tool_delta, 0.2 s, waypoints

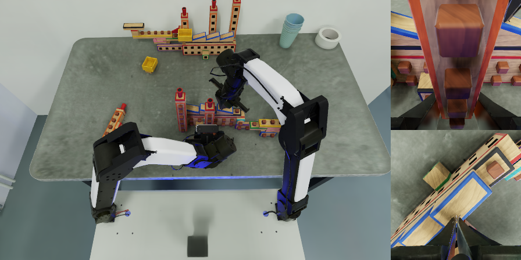R 89 703 476, -19 98 0, 68 13 -72, 0. L 39 764 417, 2 50 87, 100 -1 -2, 32. Camera 823, -1 88 48, 100 1 0

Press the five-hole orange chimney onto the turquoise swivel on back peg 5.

R504517524490501500500 L499500502500500501468
